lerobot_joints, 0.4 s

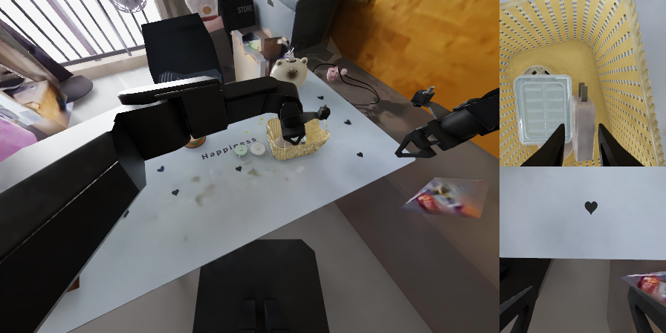R joints -70 80 88 -108 -82 -4 65, 466 -400 154, 15 7 -99, 42 -91 0, 81. L joints 66 -1 -86 59 62 -31 -61, 573 -125 67, -1 -32 -95, -100 1 1, 29. Torso joints 100. Base. Camera 217 24 502, 50 2 -87, -1 -100 -2
{"right_j1.pos": -70.3, "right_j2.pos": 80.1, "right_j3.pos": 87.9, "right_j4.pos": -108.2, "right_j5.pos": -82.3, "right_j6.pos": -4.4, "right_j7.pos": 64.9, "right_grip.pos": 81, "left_j1.pos": 66.1, "left_j2.pos": -1.1, "left_j3.pos": -85.9, "left_j4.pos": 59.5, "left_j5.pos": 62.4, "left_j6.pos": -31.2, "left_j7.pos": -60.8, "left_grip.pos": 29, "t1.pos": 100.0, "forward.pos": 0.0, "left.pos": 0.0, "turn_left.pos": 0.0}

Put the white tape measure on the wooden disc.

{"right_j1.pos": -70.3, "right_j2.pos": 80.1, "right_j3.pos": 87.9, "right_j4.pos": -108.2, "right_j5.pos": -82.3, "right_j6.pos": -4.4, "right_j7.pos": 64.9, "right_grip.pos": 82, "left_j1.pos": 68.5, "left_j2.pos": -7.3, "left_j3.pos": -83.6, "left_j4.pos": 68.2, "left_j5.pos": 66.6, "left_j6.pos": -28.9, "left_j7.pos": -65.9, "left_grip.pos": 29, "t1.pos": 100.0, "forward.pos": 0.0, "left.pos": 0.0, "turn_left.pos": -0.1}
